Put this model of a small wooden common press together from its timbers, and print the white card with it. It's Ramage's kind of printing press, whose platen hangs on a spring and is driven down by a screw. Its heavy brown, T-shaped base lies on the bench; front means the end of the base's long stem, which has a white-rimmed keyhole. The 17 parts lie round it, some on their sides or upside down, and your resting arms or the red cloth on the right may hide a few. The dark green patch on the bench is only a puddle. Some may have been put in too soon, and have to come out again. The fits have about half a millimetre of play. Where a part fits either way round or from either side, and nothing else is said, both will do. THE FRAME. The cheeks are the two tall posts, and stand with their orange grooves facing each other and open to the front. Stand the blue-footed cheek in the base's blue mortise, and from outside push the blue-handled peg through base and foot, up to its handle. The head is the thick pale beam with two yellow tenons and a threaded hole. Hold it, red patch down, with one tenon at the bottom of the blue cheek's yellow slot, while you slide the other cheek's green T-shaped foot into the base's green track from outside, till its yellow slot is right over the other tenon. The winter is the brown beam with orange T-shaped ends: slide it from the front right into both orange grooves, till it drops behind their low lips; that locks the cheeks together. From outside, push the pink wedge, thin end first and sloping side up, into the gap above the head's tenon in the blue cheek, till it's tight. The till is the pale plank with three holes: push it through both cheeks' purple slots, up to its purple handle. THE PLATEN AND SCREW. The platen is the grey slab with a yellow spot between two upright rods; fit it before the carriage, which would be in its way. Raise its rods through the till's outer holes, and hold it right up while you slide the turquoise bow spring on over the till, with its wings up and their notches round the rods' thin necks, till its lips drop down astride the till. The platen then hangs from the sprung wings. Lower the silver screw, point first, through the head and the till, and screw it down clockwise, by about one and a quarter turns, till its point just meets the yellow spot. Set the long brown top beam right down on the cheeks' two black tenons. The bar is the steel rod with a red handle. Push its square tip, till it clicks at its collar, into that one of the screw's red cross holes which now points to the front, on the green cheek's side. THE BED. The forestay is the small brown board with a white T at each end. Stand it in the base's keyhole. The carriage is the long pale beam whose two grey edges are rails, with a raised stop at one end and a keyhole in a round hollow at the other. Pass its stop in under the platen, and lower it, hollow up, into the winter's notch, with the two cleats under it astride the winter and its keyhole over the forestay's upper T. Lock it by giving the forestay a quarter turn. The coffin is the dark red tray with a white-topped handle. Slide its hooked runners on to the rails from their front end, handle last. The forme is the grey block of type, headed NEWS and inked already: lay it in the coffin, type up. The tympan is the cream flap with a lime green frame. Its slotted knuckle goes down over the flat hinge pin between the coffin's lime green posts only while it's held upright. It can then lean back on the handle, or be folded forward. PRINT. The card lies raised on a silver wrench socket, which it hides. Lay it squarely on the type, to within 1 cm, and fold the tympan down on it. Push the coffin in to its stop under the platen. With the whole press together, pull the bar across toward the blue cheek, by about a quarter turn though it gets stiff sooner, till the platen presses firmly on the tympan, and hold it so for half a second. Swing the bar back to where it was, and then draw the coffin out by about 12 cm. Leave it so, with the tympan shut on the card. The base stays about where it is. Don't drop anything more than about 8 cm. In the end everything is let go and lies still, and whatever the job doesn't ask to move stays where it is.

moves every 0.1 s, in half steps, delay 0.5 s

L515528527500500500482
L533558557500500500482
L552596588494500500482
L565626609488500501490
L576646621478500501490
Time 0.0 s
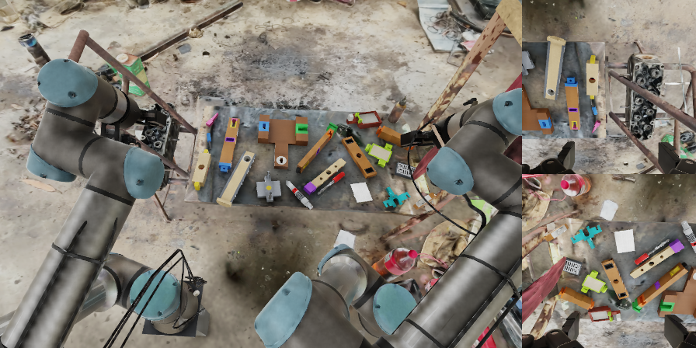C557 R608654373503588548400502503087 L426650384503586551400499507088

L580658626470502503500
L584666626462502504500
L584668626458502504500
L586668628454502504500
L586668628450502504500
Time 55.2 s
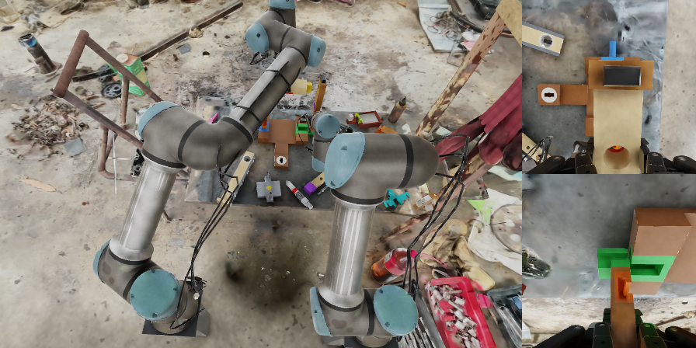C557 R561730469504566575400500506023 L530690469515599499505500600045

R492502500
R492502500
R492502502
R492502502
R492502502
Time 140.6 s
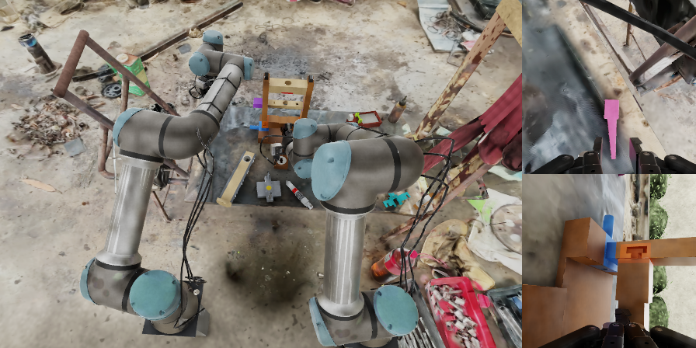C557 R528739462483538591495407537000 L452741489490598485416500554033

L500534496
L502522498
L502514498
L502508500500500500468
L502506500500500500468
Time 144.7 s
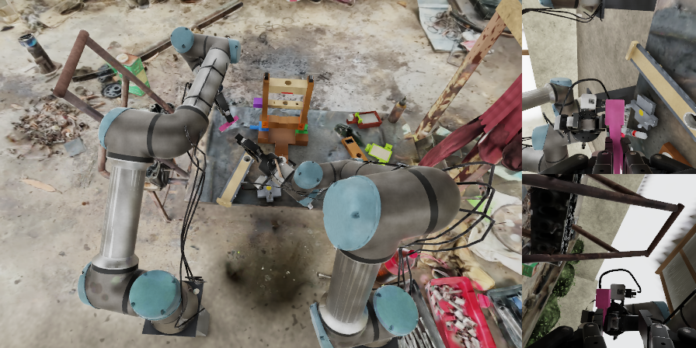C557 R483700416424482563491408463040 L480699431549536421500591542010

hold
hold
hold
hold
hold
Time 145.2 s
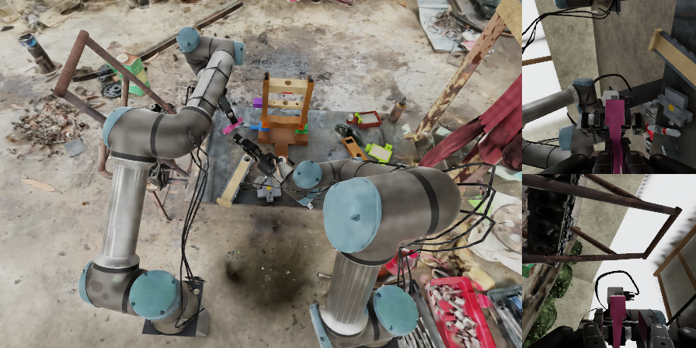C557 R482699416424482562491408462040 L482695427550528418509592537010

R487496513504500498500
R471492527510500496500
R462490534508500496500
R458492538506500496500
R461494532
R467496528
R475498519
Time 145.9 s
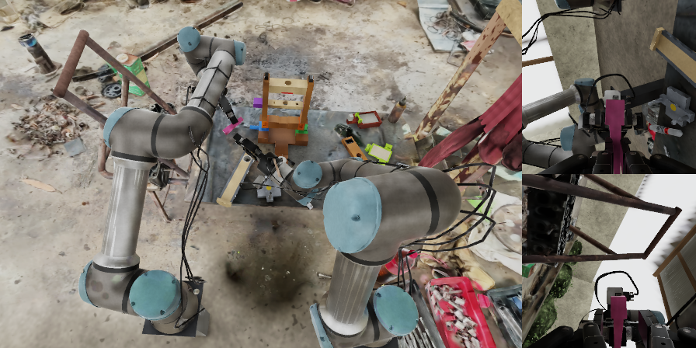C557 R481698416424482562490408461040 L482695427550528418509592537010

R481498515
R486500509
R492502506
R496502504500500500460
R498502502500500500460
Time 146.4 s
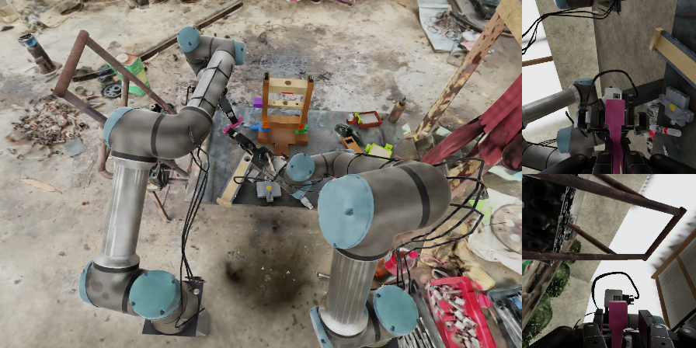C557 R476697421423481561489410459040 L482695427550528418509592537010

R498502502500500500460
hold
R498502500500500500468
R498500500500500500480
R498500500500500500480
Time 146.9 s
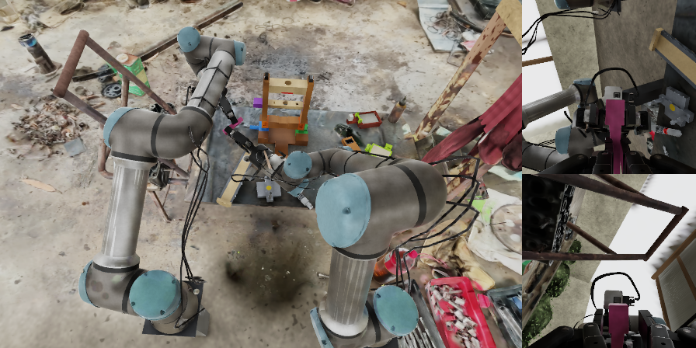C557 R474697422423481561489410459040 L482695427550528418509592537010

R500500500500500500480
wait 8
L502500500500500500516
L502500500500500500516
L502500500500500500516
L502500500500500500516
L502500500500500500515
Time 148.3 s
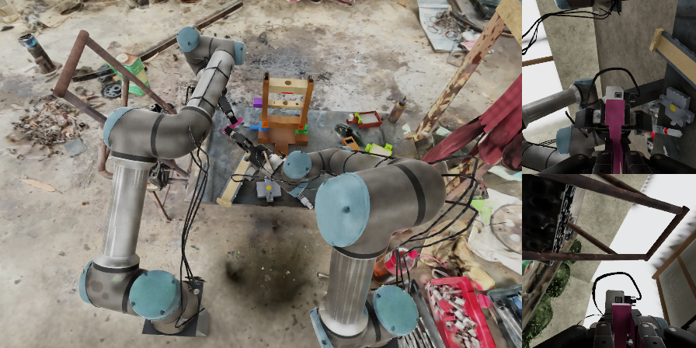C557 R474697423423482561489410459021 L482695427550528418509592537010

hold
hold
hold
hold
hold
